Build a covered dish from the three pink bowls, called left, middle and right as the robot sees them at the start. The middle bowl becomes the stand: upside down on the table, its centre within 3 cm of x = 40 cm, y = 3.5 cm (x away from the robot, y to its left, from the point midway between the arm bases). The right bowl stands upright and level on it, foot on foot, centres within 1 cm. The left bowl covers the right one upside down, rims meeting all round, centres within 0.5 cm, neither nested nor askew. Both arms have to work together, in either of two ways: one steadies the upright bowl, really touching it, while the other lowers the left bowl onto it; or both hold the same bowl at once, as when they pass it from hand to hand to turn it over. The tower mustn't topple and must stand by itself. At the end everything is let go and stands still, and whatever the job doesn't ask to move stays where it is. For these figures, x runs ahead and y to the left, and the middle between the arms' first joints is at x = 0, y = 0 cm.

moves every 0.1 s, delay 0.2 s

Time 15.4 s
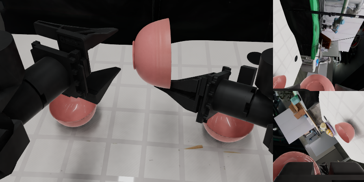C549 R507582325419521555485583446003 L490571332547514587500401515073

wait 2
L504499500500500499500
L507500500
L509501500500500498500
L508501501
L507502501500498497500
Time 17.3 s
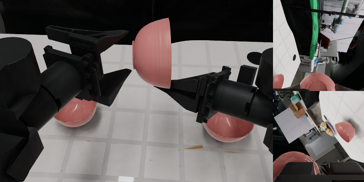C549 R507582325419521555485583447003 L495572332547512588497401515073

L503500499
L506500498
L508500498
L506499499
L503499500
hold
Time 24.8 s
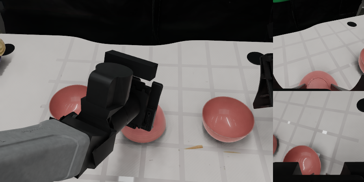C549 R565613334474582551596517522024 L500619339542546578589498454051

hold
hold
hold
hold
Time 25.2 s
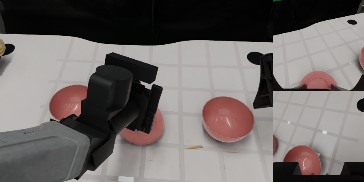C549 R565613334474582551596517522024 L500620338542547578588500453051

R498509502 L500501500
R496519505 L500502500
R494531506 L500503500
R492540503 L500503499
R493535500497501500500 L500501500499500500520
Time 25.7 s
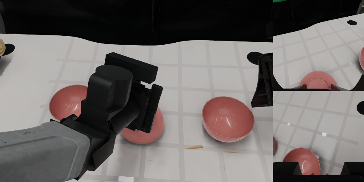C549 R564615336474580553596516523024 L500620339542546578588500453051

R495526500497502500500 L500500500500500500520
R498515500 L501498501500500500515
R499509501 L501497502
R500506500499502500491 L502492505502500499500
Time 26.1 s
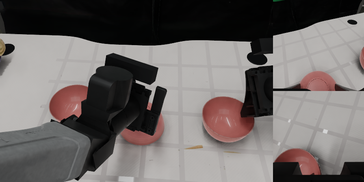C549 R562625336473582551596516524024 L500621338542547578588500453071

R500505499499502500491 L504487507503500498500
R500504499499502500488 L506480512505500497500
R500504499499502501494 L508472516507500496500
R500503499500502501491 L508457515507500496500
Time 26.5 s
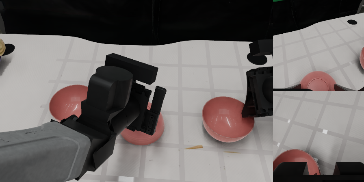C549 R562626337473582551596516524011 L500620339542547578588500453070

R500503499 L506446513506500497500
R500503498 L504440510505500497500
R500503497 L490437509503497496500
R500503497 L477439508501495495500
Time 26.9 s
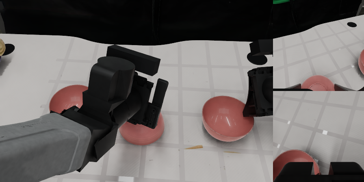C549 R562626337474581552596517522003 L501616340542547578588500453070

R500502497 L473448507500494495500
R501496503501500499497 L466460508498493494485
R501490509503499499497 L464469506496493494485
R501484514505499499497 L463474504494493494500
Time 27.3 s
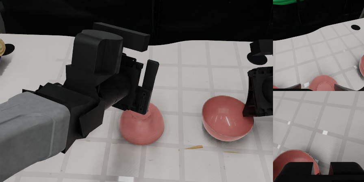C549 R562626337474581553596517522003 L494606340537552577591499458064

R500469514506498499497 L464473504495493494488
R500455514506496499497 L466471505496493493484
R500442516508494500497 L466470504497493493500
R500445519510494500497 L476470505500495494500
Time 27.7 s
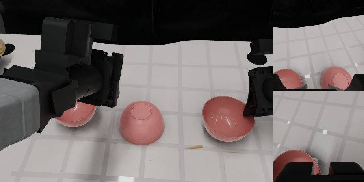C549 R562626337474582552596517521003 L481607339530561573594495466044

R498441516511493500497 L476471505500496494484
R496436511509492501497 L473473504498496495484
R495428510510491501497 L465475504496494495500
R495435514512492501497 L474477506499495496500
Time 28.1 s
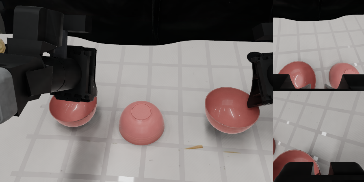C549 R562616337473584547596517524003 L470606338525568569596489475025

R482446513512491501497 L474482506498496497500
R469456510509489501497 L470488504494496497500
R457459508508488502497 L461490504492494497500
R469465510508491502497 L472488507497496497500
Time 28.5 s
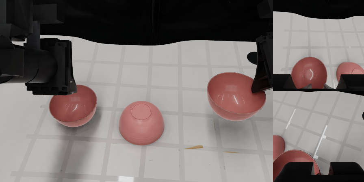C549 R560605338470583547594517530003 L460603338522573565598486484026

R470475510506493502497 L477493508498497498500
R466484509503494501497 L478499508496497498500
R457487510502493501497 L471506508494495498500
R465487509503495502497 L475503508496496498500
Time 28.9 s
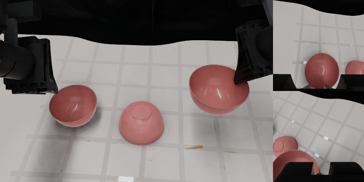C549 R548599339465582546590516540003 L450604338518578560598484491026

R468486509503496502497 L485503508499498498500
R466484511504496501497 L495504511
R458484512504495501497 L498507512502500498500
R466485509503496502497 L498507509
